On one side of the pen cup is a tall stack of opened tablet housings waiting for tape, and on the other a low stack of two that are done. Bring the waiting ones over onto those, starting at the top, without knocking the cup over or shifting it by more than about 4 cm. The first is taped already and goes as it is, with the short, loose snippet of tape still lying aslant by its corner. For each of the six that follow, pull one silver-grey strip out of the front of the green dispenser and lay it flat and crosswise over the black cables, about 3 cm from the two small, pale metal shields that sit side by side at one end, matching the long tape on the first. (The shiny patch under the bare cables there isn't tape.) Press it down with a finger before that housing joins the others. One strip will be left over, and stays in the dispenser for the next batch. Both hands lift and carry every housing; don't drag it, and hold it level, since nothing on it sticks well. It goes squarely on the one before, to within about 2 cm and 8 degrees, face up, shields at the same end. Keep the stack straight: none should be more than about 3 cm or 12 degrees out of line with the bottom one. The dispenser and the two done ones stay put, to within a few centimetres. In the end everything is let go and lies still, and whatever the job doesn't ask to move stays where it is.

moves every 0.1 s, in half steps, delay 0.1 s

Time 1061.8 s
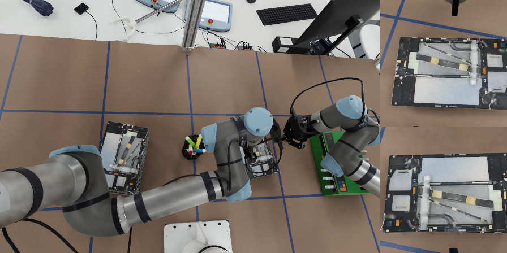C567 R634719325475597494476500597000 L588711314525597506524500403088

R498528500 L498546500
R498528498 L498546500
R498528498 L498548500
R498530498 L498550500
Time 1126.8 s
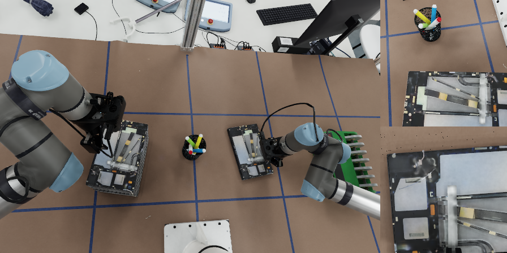C567 R627741312500600500483500598017 L468674306526597496488500401088

R496498498500500500507
R494494500
R488494502
R482494504
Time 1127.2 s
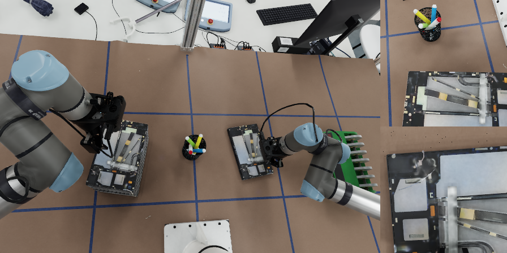C567 R627741312500600500483500598024 L468674306526597496488500401088

R474496506
R470498508
R470500510
R470502510
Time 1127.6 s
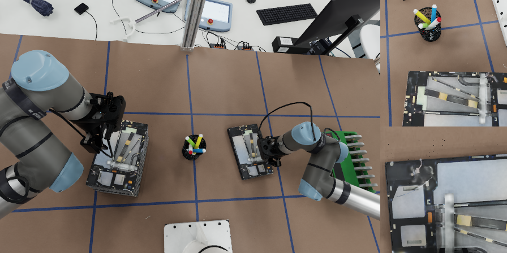C567 R623741313500600500482500598024 L468674306526597496488500401088

R470502510
R470502510
R472502508
R480502506
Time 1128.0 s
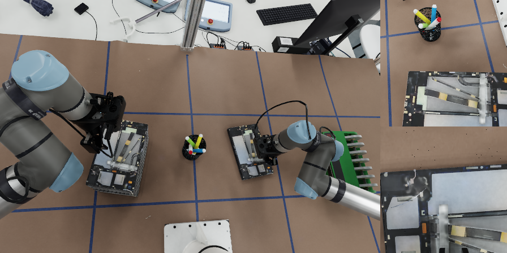C567 R620741314500600500482500598024 L468674306526597496488500401088

R488502504
R494502502
hold
hold
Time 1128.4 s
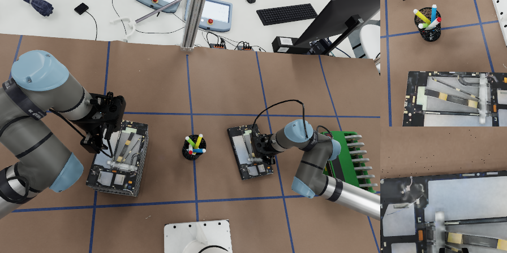C567 R618741315500600500482500598024 L468674306526597496488500401088

R500502498
hold
R502502498
R502502500
R502502500
R502504500
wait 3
R500504500
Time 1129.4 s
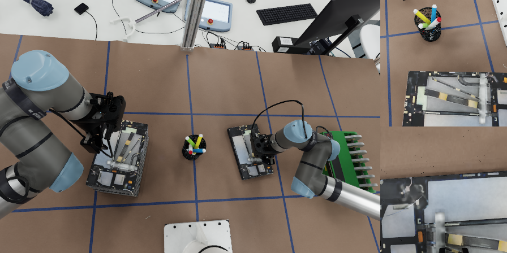C567 R618742315500600500483500598024 L468674306526597496488500401088

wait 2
R500500500
hold
R500498500
R502496500
R502494500
R502492498
R502490500
R502492500
R506484504
R512476510
R540452530498498516500
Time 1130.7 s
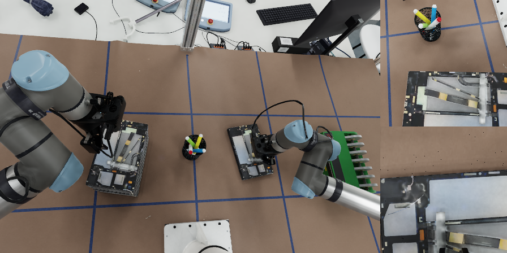C567 R619741315501600500483500598024 L468674306526597496488500401088

R563430549494494530500
R587414565492492544500
R601402573489488554500
R583424559492490542500
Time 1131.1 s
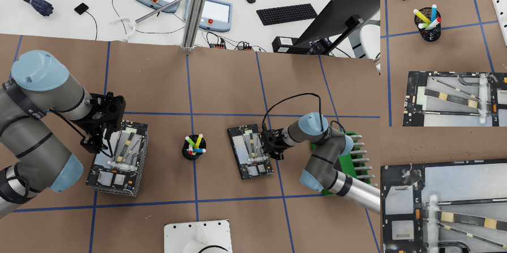C567 R625735319491600497481501598024 L468674306526597496488500401088

R560446541496494530500
R536466522498496518500
R518482512500498508500
R510490506
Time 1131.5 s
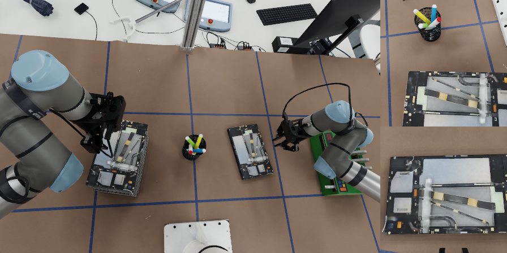C567 R633727325476597494478500597024 L468674306526597496488500401088

R504494504
R502496502
hold
hold
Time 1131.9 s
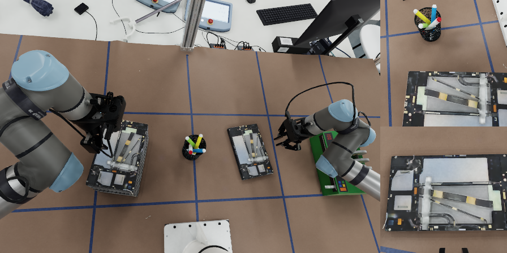C567 R634726326475597494477500597024 L468674306526597496488500401088

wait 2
L508506506
L532524524500496502500
L569550549500492504500
L621580573500488506500
L677606592500484506500
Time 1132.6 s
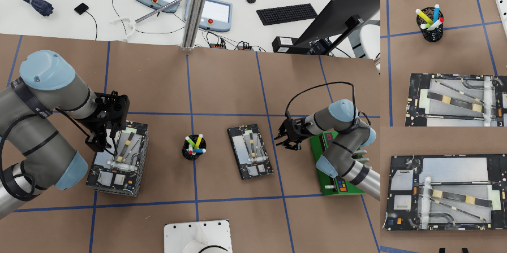C567 R634726326476597494477500597024 L471676308525597497489499401088

L737626599500480506500
L699602576500484504500
L743606569502480504500
L684574544502486502500
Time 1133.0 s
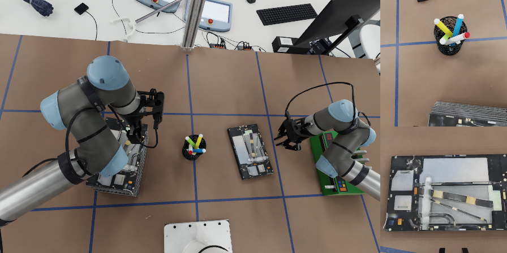C567 R634726325476597494477500597024 L494690319523597498496499400088

L734582537502482502500
L784582521502478500500
L738566513502482500500
L780562495502478498500
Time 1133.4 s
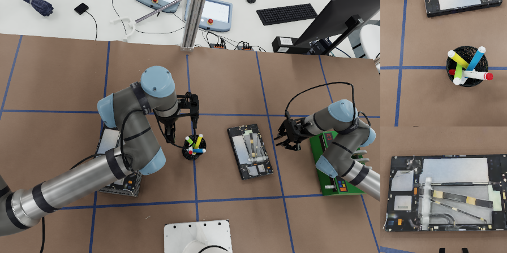C567 R634726325476597494477500597024 L521700325522598501504500400088

L708540490500484498500
L740536473500482496500
L760526457500480494500
L710518462500484494500
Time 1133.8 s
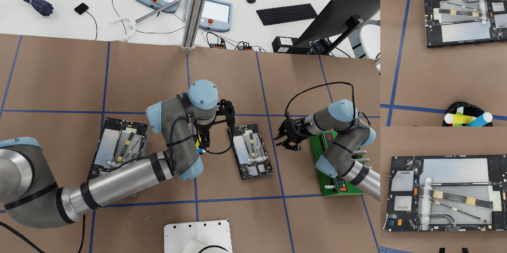C567 R634726325475597494477500597024 L550706324522597503512500401088

L713512452500484494500
L689504450500484494500
L656500456500488496500
L610498467500490496500
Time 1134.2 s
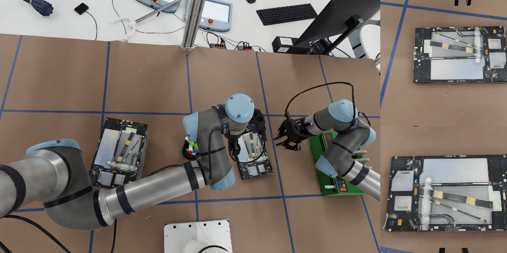C567 R634726325475597494477500597024 L579708318524597505520500402088

L568498479500494498500
L536498488
L518500494
L510500496
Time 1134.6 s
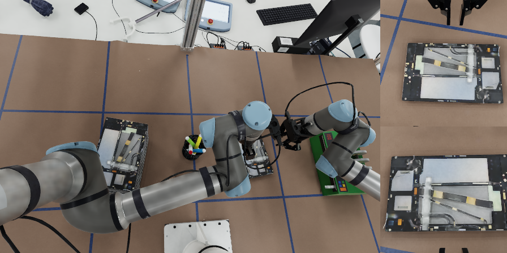C567 R634726325475597494477500597024 L586708316525597505522500402088

L506500498
L504500498
hold
hold
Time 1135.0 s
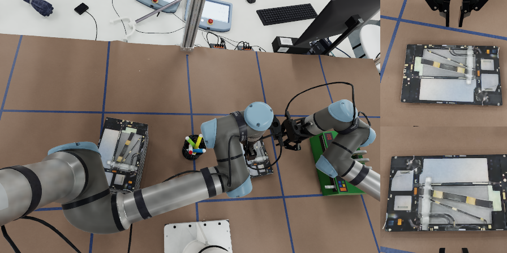C567 R634726326475597494477500597024 L587708315525597505522500403088

hold
hold
R500506500500500500475 L500512500
R500510502500500502475 L500524500
R500516502500500502475 L500534500
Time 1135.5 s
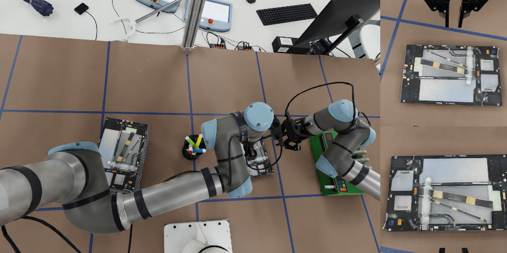C567 R634727326475597494477500597024 L587708315525597505522500402088

R498520500 L498544500
R496522500500500500490 L498550500
R496522498 L498552500
R496520498 L498546500
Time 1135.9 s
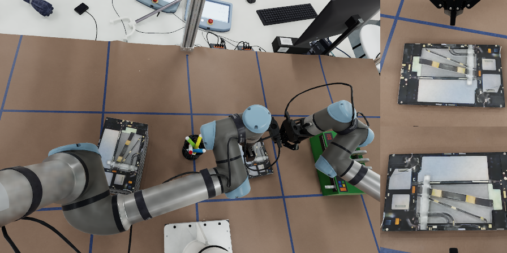C567 R634729326475597494478500597000 L588712315525597505522500402088

R496520498 L498548500
R496520498 L496548500
R496522498 L496550500
R496522498 L496552500
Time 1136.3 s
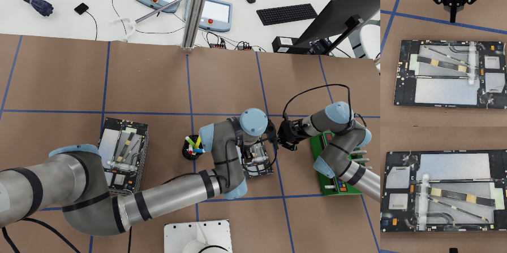C567 R634731326475597494478500597000 L588718315525597505522500402088

R496522498 L498552500
R496522498 L498554500
R498520498 L498548500
R498520498 L498548500
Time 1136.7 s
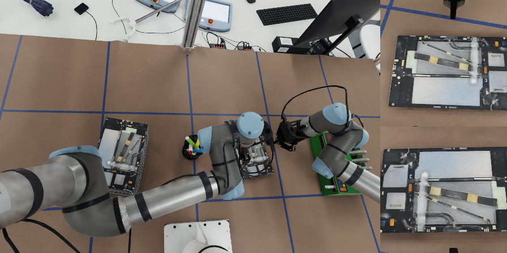C567 R634733326475597494478500597000 L588724315525597505522500402088

R498522498 L496548500
R496522498 L498550500
R496522498 L498550500
R496522498 L498552500
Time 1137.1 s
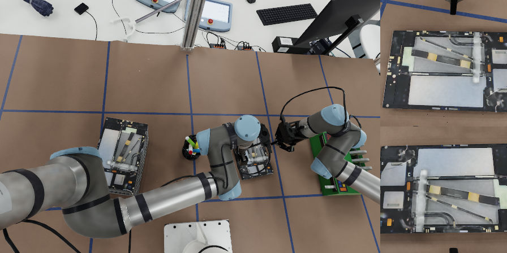C567 R634736326475597494478500597000 L588729315525597505522500402088

R496522498 L498552500
R496520496 L500544500
R496520496498500502500 L500544500
R496520496 L502544500
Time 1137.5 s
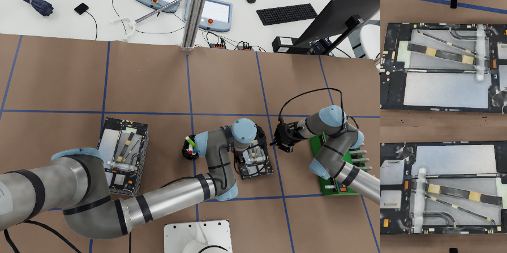C567 R634738326475597494478500597000 L588735315525597505522500402088

R496522498 L502546500
R496522498 L502548500
R496524498 L502548500
R496520496 L502544502
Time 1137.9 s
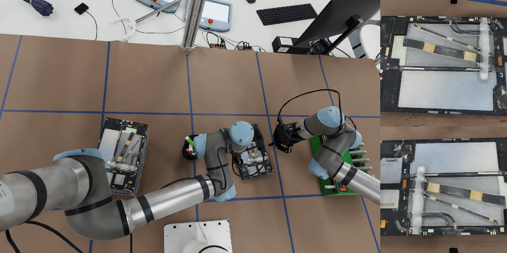C567 R634741326475597494478500598000 L588741315525597505522500402088

R494524496 L502540502
R492526496 L504538502
R486522496 L510528502
R480518494 L516520504
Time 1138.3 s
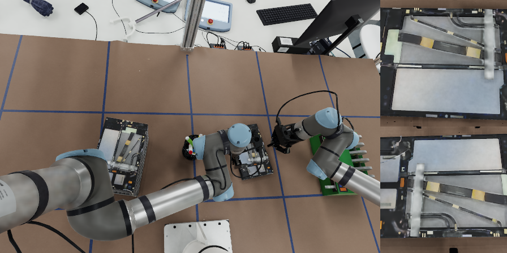C567 R634743326475597494478500598000 L588746315525597505522500402088

R482512494 L516512504
R484506494 L514504502
R486502494 L510500502
R490500496 L508498502
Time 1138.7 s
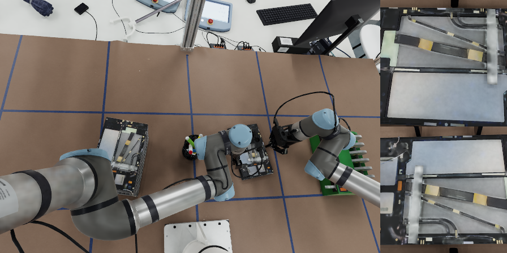C567 R632745326475597494478500598000 L590748316525597505522500402088

R490498496 L506498502
R492496496 L506496502
R490494496 L504496500
R490494498 L504494500
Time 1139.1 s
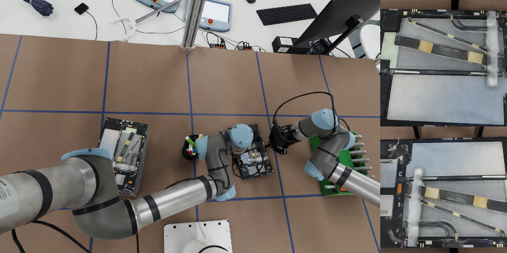C567 R631745325475597494478500598000 L591747316525597505522500402088

R490492498 L504492500
R490488498 L504488500
R490484498 L506482500
R490478498 L506478500
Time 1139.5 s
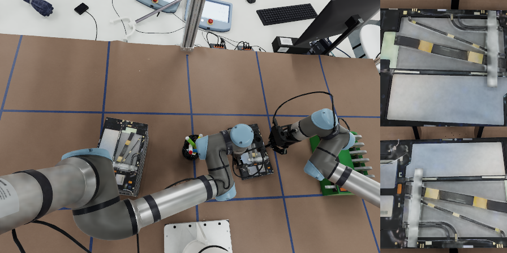C567 R631744325475597494478501598000 L591747316525597505522500403088

R490468498 L506466500
R488458498 L504458500
R482442496 L498442500
R476430494 L492428500
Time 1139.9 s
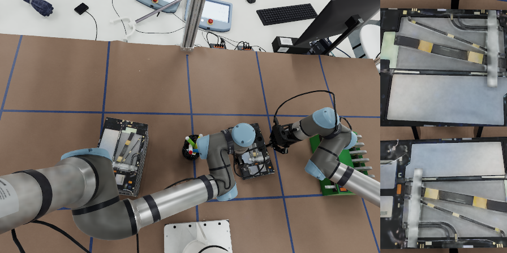C567 R631742325476597494478501598000 L591745316524597505523500403088

R462412492500500502500 L478410498
R450398489500502502500 L466396498500504498500
R432384485 L444382495
R416372481500504504500 L428370493502506498500
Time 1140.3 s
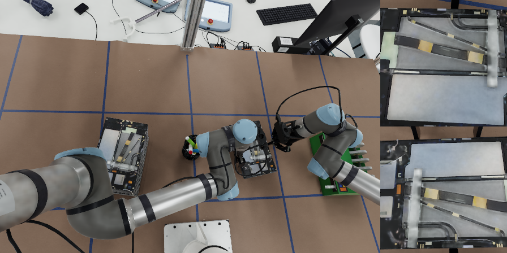C567 R628733325476597494479501598000 L588736316524597505522500402088

R400368477500506504500 L412366493502508498500
R388366475500506504500 L400364491502508498500
R380368473500506502500 L392368491500510498500
R404398477 L416398493500508498500
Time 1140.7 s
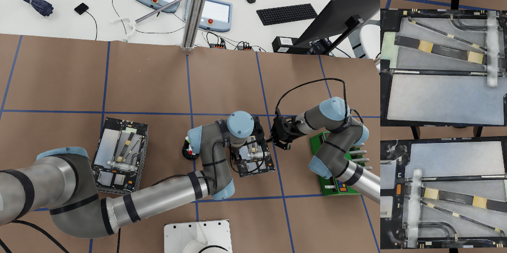C567 R619718323475597495482501598000 L578721315524597505520500402088

R400402475500504502500 L412400491500508498500
R394404475500506502500 L408402491500508498500
R384396473500506502500 L396396489500508498500
R372392471500508502500 L384390489500508498500
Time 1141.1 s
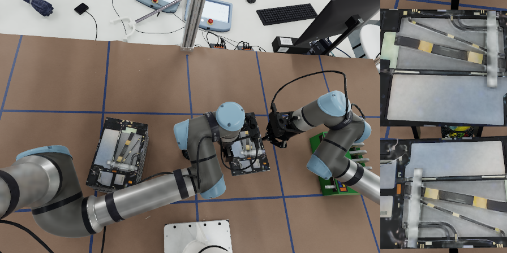C567 R607706321475597495485501599000 L566709314524597504516500401088

R366388469500508504500 L378388487500510498500
R362388466500508504500 L372388487500510498500
R390414471500504504500 L404412489500508498500
R390414471500504502500 L402414489500508498500
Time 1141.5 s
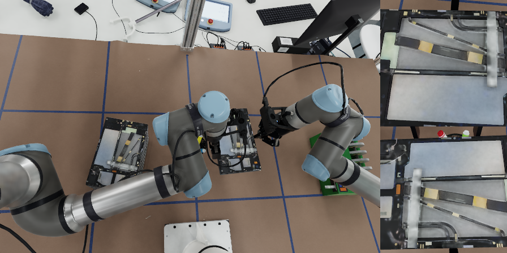C567 R593694318475597497489501599000 L552696313525597503513500401088

R386414471500506502500 L398414489500508498500
R374408469500506502500 L386408487500510498500
R376410469500506502500 L386410487502510498500
R382414469500506504500 L392414487502508498500
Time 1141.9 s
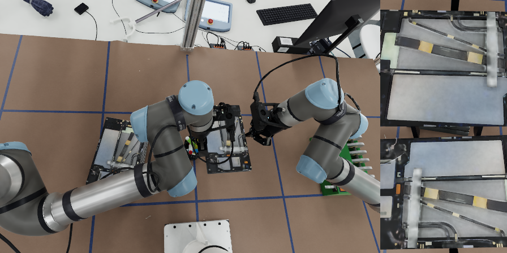C567 R580684316475597497492500600000 L539687311525597502510500400088

R400428473 L412428489502508498500
R416440475 L428442491500506498500
R440458481 L452460493
R460472486 L472472496
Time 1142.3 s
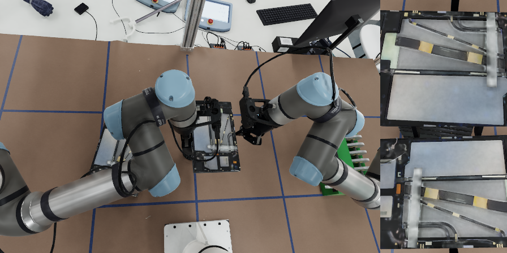C567 R569676313475597498494500600000 L527678310525597502507500400088

R474484488 L486482498
R482490490 L494488498
R486494492 L498492500
R488494492 L500494500
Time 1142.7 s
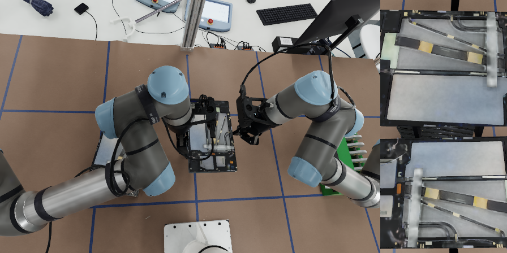C567 R566674313474597499495500600000 L524676310525597501506500400088

R490496492 L502494500
R490496492 L502494500
R478498490500500502500 L492496498
R466500488 L480498498
R456502486500502502500 L470500496500502498500
R448504485 L462502496
R446504483 L460502496502504498500
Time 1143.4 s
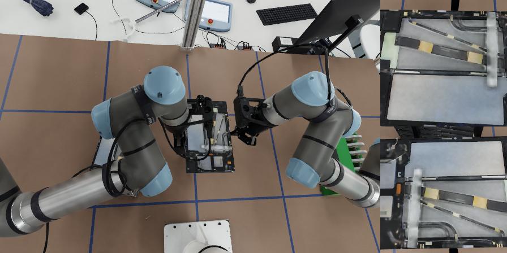C567 R563674312475597499496500600000 L521677309525597501506499400088

R444506483500502502500 L458502496
R442506483 L456502496502506498500
R442504483 L458502496
R442504483500502502500 L458502496
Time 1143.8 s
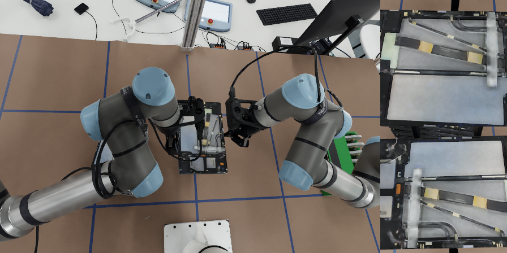C567 R558675311475597499497500600000 L517678309525597501504500400088

R442504483 L458504494
R442504483498502502500 L458504494500504498500
R442504483 L458504494
R442504483498502504500 L458502494500506498500
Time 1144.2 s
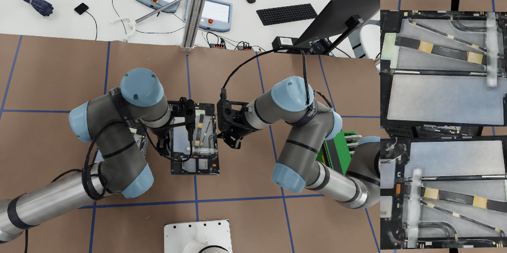C567 R553676310475597500498500600000 L511679308525597500503500400088

R442504483 L458502494
R440504483500502504500 L458502494
R442504483 L458502494
R442504483500502502500 L458502494500504498500
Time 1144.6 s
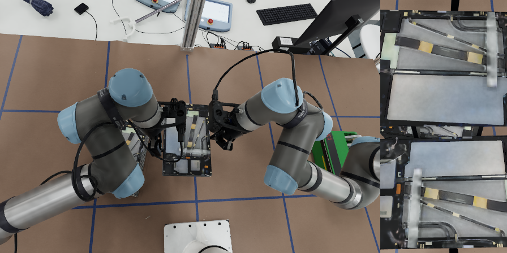C567 R546678309475597500500500600000 L505680308525597500501500400088

R442504483 L460502494
R442504483500502502500 L460502496500506498500
R442504483 L460504496502506498500
R442504483500502504500 L458504496502506498500
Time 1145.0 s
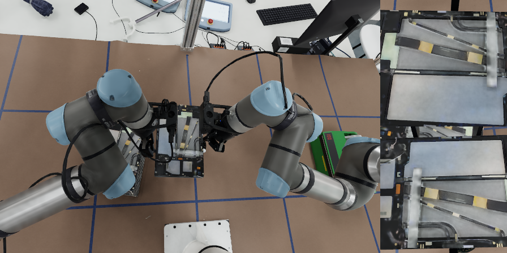C567 R541679308475597500501500600000 L499681307525597499500499400088

R440504483 L458502494502506498500
R440504483500502504500 L458502494
R442502483 L460502494
R442502483500502502500 L460502494500504496500
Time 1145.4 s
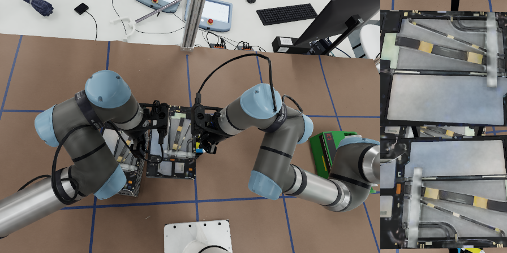C567 R536680307475597501502500600000 L494683307524597500499500400088

R442504483 L460502494
R442504483500502502500 L460504494500506496500
R442504483498502504500 L460504494
R442504481 L460504494
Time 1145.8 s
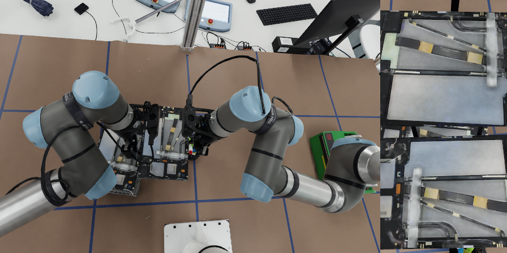C567 R530681306475597501504500600000 L489684306525597499497500400088

R440504483498502504500 L460504494500506498500
R440504483 L460502494
R442502483500502504500 L460502494
R442502483498502504500 L462502492498504498500
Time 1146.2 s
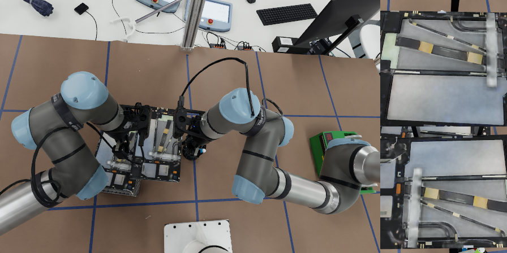C567 R524683304475597501505501600000 L482685306525597498496500400088

R442502483 L462504492
R442504483498502502500 L462504492498504498500
R440504483498502502500 L460504492498506498500
R440504483498504502500 L460504494498506498500
